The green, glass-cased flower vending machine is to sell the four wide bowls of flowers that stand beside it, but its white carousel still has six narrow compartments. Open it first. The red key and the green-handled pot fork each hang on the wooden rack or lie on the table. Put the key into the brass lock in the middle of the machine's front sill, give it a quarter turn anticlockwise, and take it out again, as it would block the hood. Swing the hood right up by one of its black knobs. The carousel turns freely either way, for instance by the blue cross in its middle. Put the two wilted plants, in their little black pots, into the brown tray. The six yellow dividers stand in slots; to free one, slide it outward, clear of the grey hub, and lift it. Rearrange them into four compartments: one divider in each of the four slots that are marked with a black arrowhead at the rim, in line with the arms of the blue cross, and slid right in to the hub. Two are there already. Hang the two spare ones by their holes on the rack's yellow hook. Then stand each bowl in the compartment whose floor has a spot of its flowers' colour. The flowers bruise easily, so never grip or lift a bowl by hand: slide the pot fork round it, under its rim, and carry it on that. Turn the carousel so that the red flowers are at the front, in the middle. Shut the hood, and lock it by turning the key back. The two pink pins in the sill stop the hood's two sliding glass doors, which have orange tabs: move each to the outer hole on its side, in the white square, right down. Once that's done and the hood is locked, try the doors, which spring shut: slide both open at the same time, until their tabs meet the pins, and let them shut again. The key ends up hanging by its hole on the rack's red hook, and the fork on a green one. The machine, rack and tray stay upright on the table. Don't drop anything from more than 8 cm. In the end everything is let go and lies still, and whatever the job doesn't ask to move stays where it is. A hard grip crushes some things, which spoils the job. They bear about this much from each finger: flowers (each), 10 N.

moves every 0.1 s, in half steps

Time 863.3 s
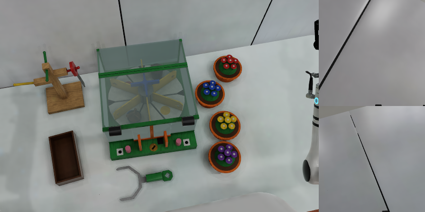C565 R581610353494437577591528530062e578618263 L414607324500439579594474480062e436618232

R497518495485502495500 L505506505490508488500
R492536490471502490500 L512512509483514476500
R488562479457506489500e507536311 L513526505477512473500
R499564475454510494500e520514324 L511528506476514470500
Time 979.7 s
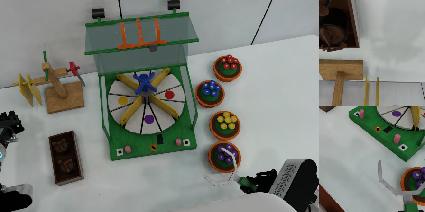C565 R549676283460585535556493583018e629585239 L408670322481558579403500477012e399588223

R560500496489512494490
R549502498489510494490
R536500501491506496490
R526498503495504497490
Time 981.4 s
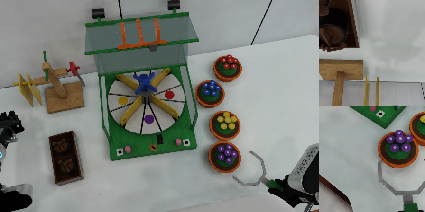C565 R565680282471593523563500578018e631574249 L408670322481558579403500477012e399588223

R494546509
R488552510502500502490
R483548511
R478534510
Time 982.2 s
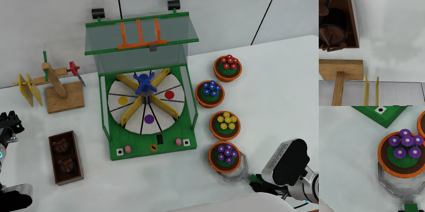C565 R557692289470592524563500578018e625587254 L408670322481558579403500477012e399588223

R466502528
R478492516
R491484506
R500478500
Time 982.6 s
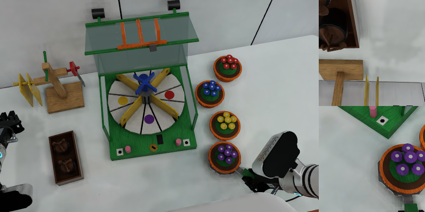C565 R553691291470592524563500578018e623588258 L408670322481558579403500477012e399588223

R502472502
R502466502
R501460504
R502476502
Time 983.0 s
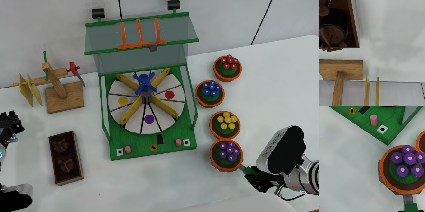C565 R553684291470592524563500578018e625585259 L408670322481558579403500477012e399588223

R504494503
hold
hold
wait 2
R474482499
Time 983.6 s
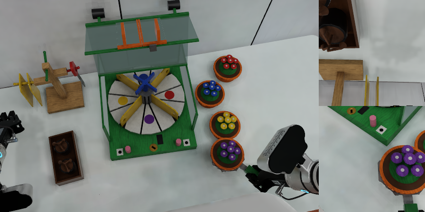C565 R553683291471593524563500578018e624585260 L408670322481558579403500477012e399588223

R447466497
R427460499501502504490
R431466500502506502490
R438472501
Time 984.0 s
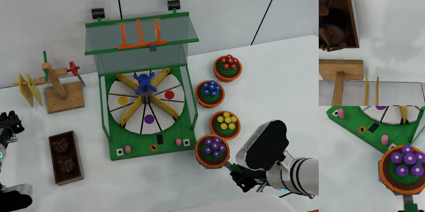C565 R541677291471592525566500575018e617592265 L408670322481558579403500477012e399588223

R434474505502508500490
R431474506502516500490
R428476503502514502490
R427482505502518502490
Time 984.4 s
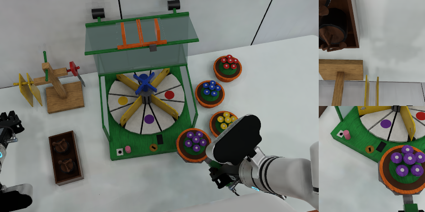C565 R529672292475592528574500567018e602603272 L408670322481558579403500477012e399588223

R426486511502524502490
R429486508502520502490
R431492508500522502490
R428498513500528500490
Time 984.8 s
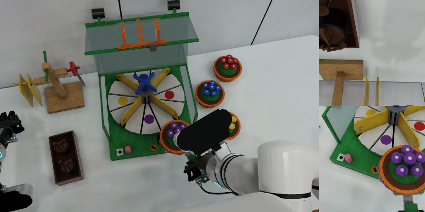C565 R517671295481592533586500551018e583610275 L408670322481558579403500477012e399588223

R443496509502520500490
R442500506502520502490
R437510517500532500490e412492510
R449504508500520502490e438482522
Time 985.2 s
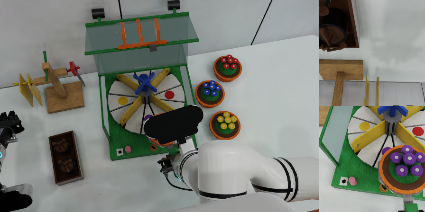C565 R505673297487592536594500533018e565611275 L408670322481558579403500477012e399588223

R451506510502516500490
R449520520500530500490
R446518523502522502490
R460516524502512500490e457472520
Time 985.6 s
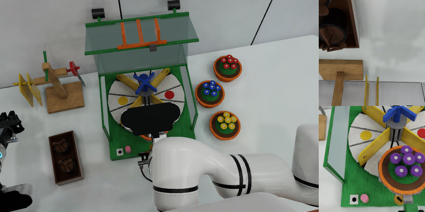C565 R497677302493592538599500517018e554609276 L408670322481558579403500477012e399588223

R479512534e478468528
R486506536
R495506532
R496504518
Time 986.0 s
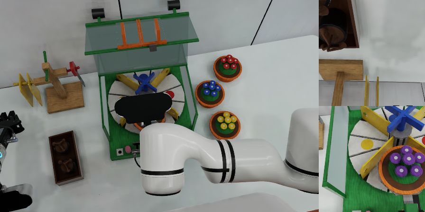C565 R494678308494592539599500516018e552605279 L408670322481558579403500477012e399588223

R498508512e501474527
R498512510e500470529
R499506514
R500502508
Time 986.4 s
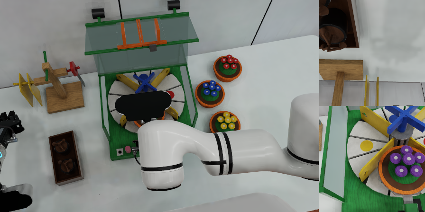C565 R494680309494592539599500516018e551601283 L408670322481558579403500477012e399588223

R500506502
R500510502e497480516
R500512500e496478518
R499508506
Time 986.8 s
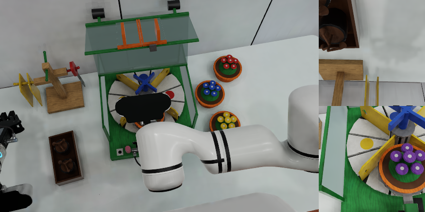C565 R494682309494592539599500516018e551599285 L408670322481558579403500477012e399588223

R502506502
hold
hold
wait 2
R503496474490500500490 L529496508498504500500
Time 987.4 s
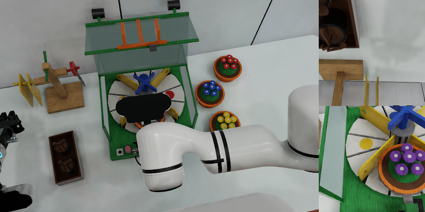C565 R494683308494592537599500516018e551599285 L408670322481559579403499477012e399587224

R509492449482500498490 L558494516494508501500
R509496465488500498490 L548492516496506499500
R509494477493500496490e497480514 L548490516496504497500
R508488473492502498490e496476518 L558492516494506501500
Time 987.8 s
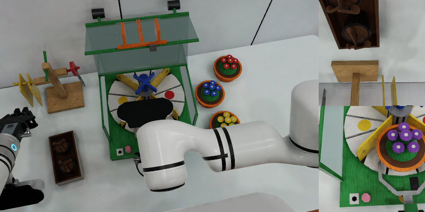C565 R495682300495596529599501515018e551597286 L418668325484562577402498481012e400586231

R504482472494500499490 L579488523492510498500
R505490485 L548492514496506499500
R510480482500502502490 L546490516496504499500
R518466473501506504490e511482517 L558490514494506499500
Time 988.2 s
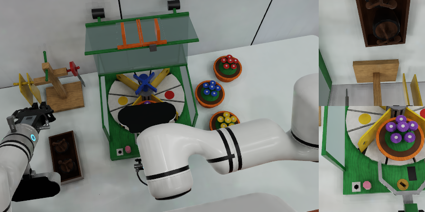C565 R497678295494596527599502514018e552596288 L429667328487565575401498485012e402585239

R526462473502510502490e508478518 L579484523495510497500e523500546
R517474489 L546492514496506499500
R522484492502508502490 L548490514496504499495
R537484489503516505490 L560490515494506501495
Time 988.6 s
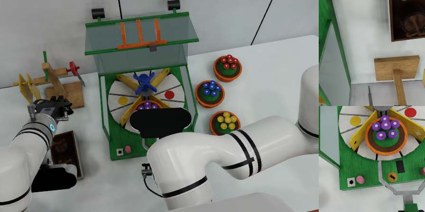C565 R501673291494596528600504506018e554593290 L440665331490568573401497489007e406585246

R548486487504520503490e521496508 L579486521494510499500
R530490494502512500490e508488510 L550490513496506497500
R532500505502512498490 L548492514496506499500
R545508507504522499490 L560494515494506501500
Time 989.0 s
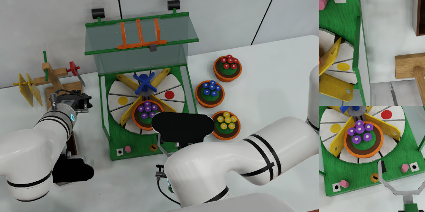C565 R509672290497595531600505494018e557593291 L451663334494571570400497494004e411583254

R558512506505524497490 L579488521492510498500
R534506505502514498490 L550492513496506497500
R532510511504516499490 L546494514496506497496
R542518515505522497490 L560500515492508500500
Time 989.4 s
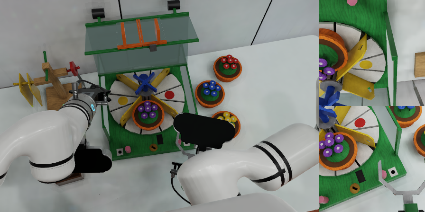C565 R517674291502594533598505480018e561596290 L462662337498574567400498499000e418582261

R552522515506524493490e515504499 L579494521492510498500
R532512511505516497490e505496503 L553496511496508497500
R528512512503514495490 L549502510496508497500
R538518516506522493490 L560510515492510500500
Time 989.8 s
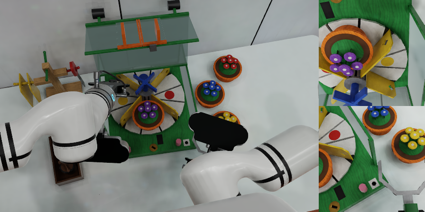C565 R525678294511593535594502466018e562597289 L472662340502577564400498505000e425581266

R538518512506522493490 L569508514492510498500
R520508504503510496490 L551512509495508497500
R504502501 L533520507496506499500
L519526506
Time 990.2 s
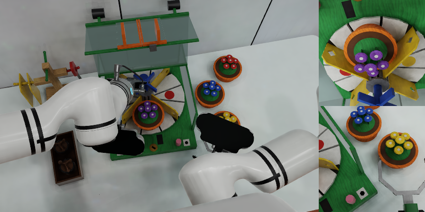C565 R528679295515592536592501460018e562598288 L481665343505579561400500509000e432581270

L512532502
L510522492
L514508482
Re496490507 L518502481
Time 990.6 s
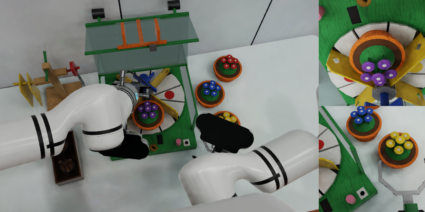C565 R529680295515592536592501460018e562598289 L483668341506579561400500510000e434583269

Re496488507 L516502483
L522504482
L526504483
L527502487
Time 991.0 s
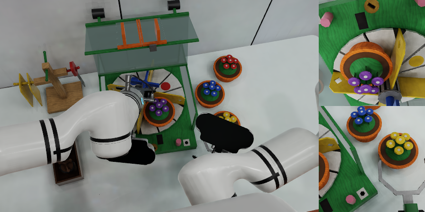C565 R529679295515592536592501460018e562597289 L486668339505579561400499509000e435584270

L526502491
L520502494
L519500496
L518500500
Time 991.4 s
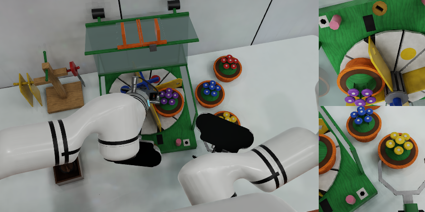C565 R529679295515592536592501460018e562597289 L489668338505579561400499510000e437585270

L516500501
L516500501
L514500501
L514500501
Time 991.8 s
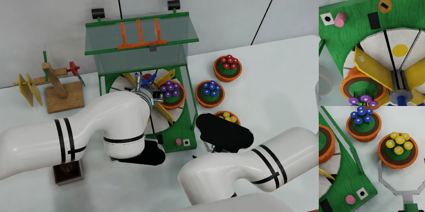C565 R529679295515592536592501460018e562597289 L490668339505579561400499509000e439585271

L514500503
L512502500
L509502498
L505500497
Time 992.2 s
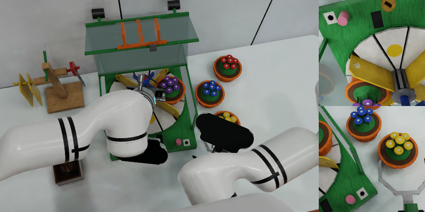C565 R529679295515592536592501460018e562597289 L492668339505579561400499510000e440585271

L504500499
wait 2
R503524505 L501482494
R507546508 L499464487
R505552507 L488454489
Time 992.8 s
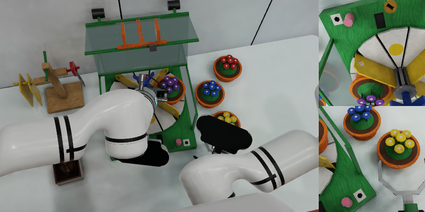C565 R530685296516592536592500460018e563598289 L492664337507579561401500511000e438583271

R501550506 L479452492
R503534515 L457456491
R508520520e522512492 L439462489
R508508520e522512492 L442478492
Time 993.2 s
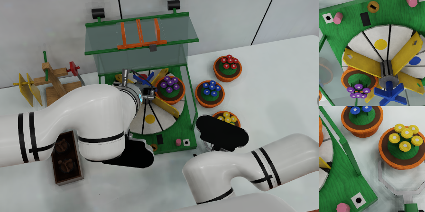C565 R531692300515592536592500460018e565600287 L485656335507579561401500511000e430577270

R511504517 L442486494
R510502522 L435490490
R511502527 L424490492
R511502525 L424492490
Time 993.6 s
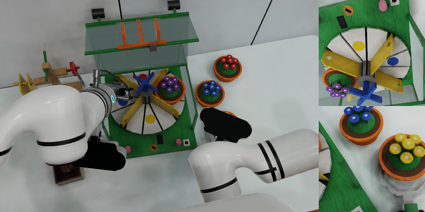C565 R533692304515592536592501460018e568600287 L473653333507579561401500511000e419574265

R512502523 L422494490
R514502523e521506496 L422494490
R507496514e518508493 L430492492
R505492503 L442492492
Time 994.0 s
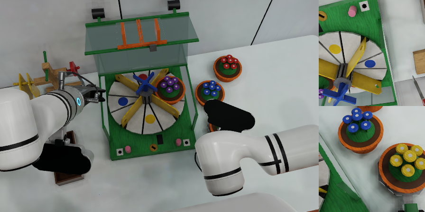C565 R534692308515592536592501460018e571600287 L459652331506579561401500511000e410569258

R500490500 L452492494
R502494500 L472496496e484478487
R500484500 L488498498e495486497
R500478500
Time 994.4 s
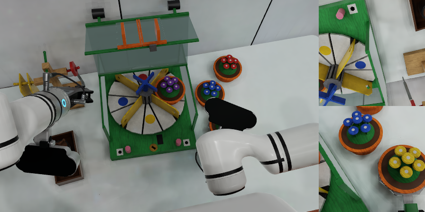C565 R534689307515592536592501460018e571599288 L455651330506579561401500510000e407566255

R500482502
R502484502
R502484502
R502484502
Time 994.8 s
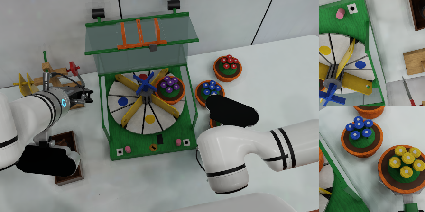C565 R534686307515592536592501460018e572598289 L455651330506579561401500510000e407566255

R500486502
R500486502
R500486502
R502490502
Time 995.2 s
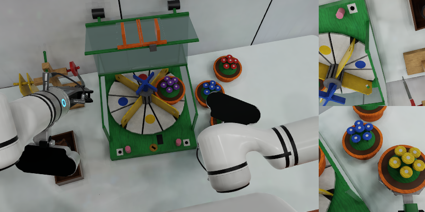C565 R534684307515592536592501460018e572597290 L455651330506579561401500510000e407566255

R500494502
hold
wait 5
R497470505500492500490
R496438511500486500490
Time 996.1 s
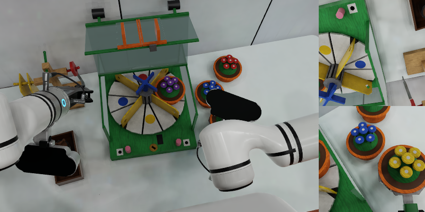C565 R533679308513592536593501463018e572595291 L455651330506579561400500510000e407566255

R494416519502486500490
R492410519502484498490
R478410518502486498490
R468412516500488500490
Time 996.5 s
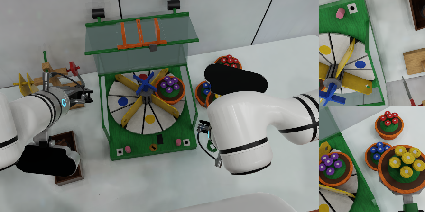C565 R530661311510592537596501473018e570586296 L455651330506579561400500510000e407566255

R449426510500492500490
R440438506
R428466493
R427488489
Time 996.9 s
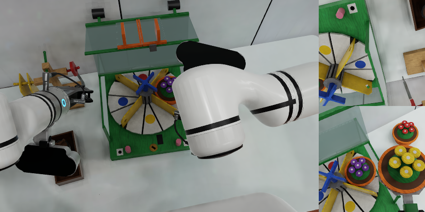C565 R517651312509592538597501474018e559579298 L455651330506579561400500510000e407566255

R442498486
R442512484
R439528481
R442528482
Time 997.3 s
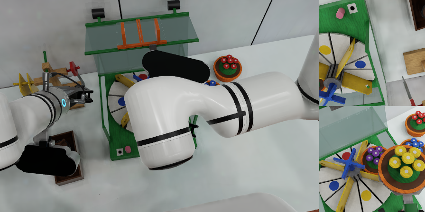C565 R506654309509592538597501474018e548580294 L455651330506579561400500510000e407566255

R451536482500490500490
R453548480500484500490
R460546477500486500490e473504484
R472552480500478500490e489506492
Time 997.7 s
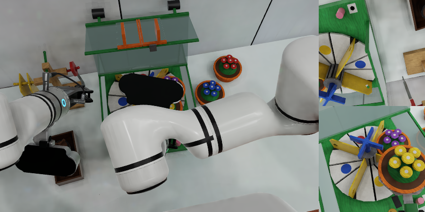C565 R497663305506592539599500485018e542582291 L455651330506579561400500510000e407566255

R478560479500466502490
R492556478500462502490
R506548481498464500490
R508538502500470500490
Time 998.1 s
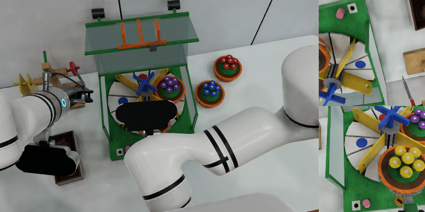C565 R496674301496592539599500512018e546585291 L455651330506579561400500510000e407566255

R507532518500476502490
R500524531500488502490e520492512
R497516534e507490508
R493508531
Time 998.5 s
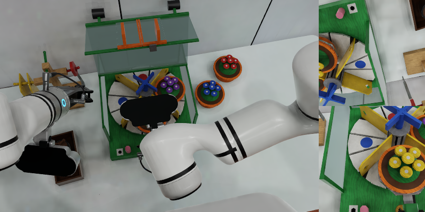C565 R496678307492592538598501520018e550585293 L455651330506579561400500510000e407566255

R497506516
R498510510
R498514508
R499514506
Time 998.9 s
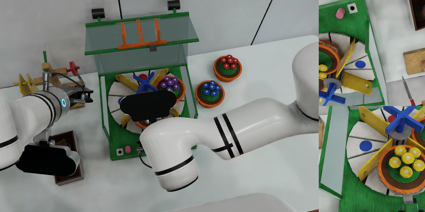C565 R496680309492592538598501519018e550585293 L455651330506579561400500510000e407566255

R498508502
R500510500
R500514500
R500514500
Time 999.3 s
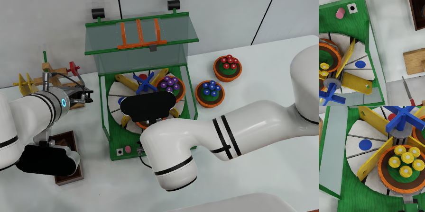C565 R496682309492592538598501519018e550586292 L455651330506579561400500510000e407566255

R500514500
R500510498
R500504498
hold
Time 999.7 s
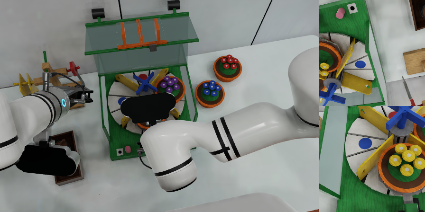C565 R496683309492592538598501519018e550587292 L455651330506579561400500510000e407566255

hold
R503498474492500498490
R508494451484500497490
R511488447482500496490
R511484455486500497490
